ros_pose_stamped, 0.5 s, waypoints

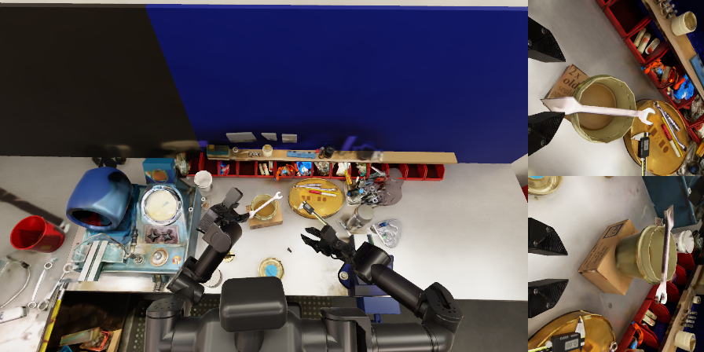R 390 -214 173, 49 59 -65, 77 -64 0, 28. L 470 75 246, 42 -37 -83, -68 -73 -2, 59. Camera 61 -39 1402, 45 2 -89, 2 -100 -1
right_pose: {position: {x: 0.3902, y: -0.2138, z: 0.1734}, orientation: {x: -0.822, y: -0.383, z: -0.382, w: 0.178}}
right_gripper: {position: 0.0276}
left_pose: {position: {x: 0.4702, y: 0.0754, z: 0.2460}, orientation: {x: 0.888, y: -0.353, z: 0.276, w: 0.101}}
left_gripper: {position: 0.0586}

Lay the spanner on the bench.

right_pose: {position: {x: 0.3879, y: -0.2126, z: 0.1722}, orientation: {x: -0.823, y: -0.382, z: -0.380, w: 0.180}}
right_gripper: {position: 0.0280}
left_pose: {position: {x: 0.4948, y: 0.0226, z: 0.2609}, orientation: {x: 0.878, y: -0.399, z: 0.243, w: 0.105}}
left_gripper: {position: 0.0577}
